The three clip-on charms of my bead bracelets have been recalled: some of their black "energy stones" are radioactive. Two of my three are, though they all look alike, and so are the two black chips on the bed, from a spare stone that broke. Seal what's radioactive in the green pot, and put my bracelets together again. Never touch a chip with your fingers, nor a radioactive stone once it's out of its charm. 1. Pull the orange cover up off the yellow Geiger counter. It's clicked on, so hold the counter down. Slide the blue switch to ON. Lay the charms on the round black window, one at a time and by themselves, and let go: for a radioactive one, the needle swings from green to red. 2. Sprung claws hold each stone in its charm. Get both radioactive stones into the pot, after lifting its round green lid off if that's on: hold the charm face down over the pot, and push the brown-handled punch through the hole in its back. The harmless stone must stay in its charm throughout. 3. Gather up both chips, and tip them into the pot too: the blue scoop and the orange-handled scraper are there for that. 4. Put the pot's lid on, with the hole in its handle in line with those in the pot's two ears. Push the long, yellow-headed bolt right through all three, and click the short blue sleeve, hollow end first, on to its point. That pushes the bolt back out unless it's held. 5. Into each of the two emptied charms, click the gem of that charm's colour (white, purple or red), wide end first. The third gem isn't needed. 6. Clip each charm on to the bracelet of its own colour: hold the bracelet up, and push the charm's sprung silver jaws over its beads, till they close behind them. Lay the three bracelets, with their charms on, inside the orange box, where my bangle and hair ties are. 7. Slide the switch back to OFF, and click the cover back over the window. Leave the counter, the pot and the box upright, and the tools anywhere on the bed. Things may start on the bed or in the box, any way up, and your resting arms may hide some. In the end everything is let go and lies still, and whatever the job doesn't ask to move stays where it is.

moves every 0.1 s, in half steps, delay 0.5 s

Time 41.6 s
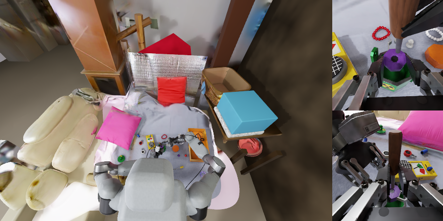C550 R492798389410544497488482598017e595738315 L499817393533554578594487469036e390747313

R499512498503500497490
R500516500
R500514500
R503516503
R501518502
R503518500
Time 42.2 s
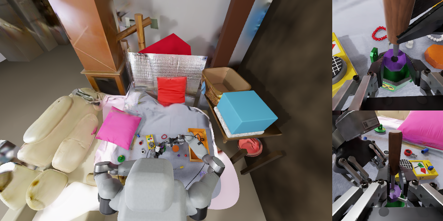C550 R493799389411545498488481597017e595738315 L499817393533554578594487469036e390747313

R503518500
R504522502
R507526502
R507522499
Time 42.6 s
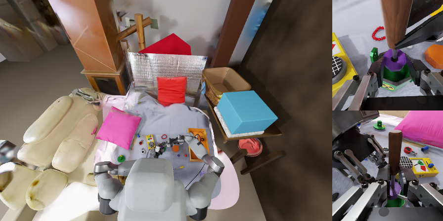C550 R493802390411545498488480597017e594739315 L499817393533554578594487469036e390747313

R502508499
hold
hold
hold
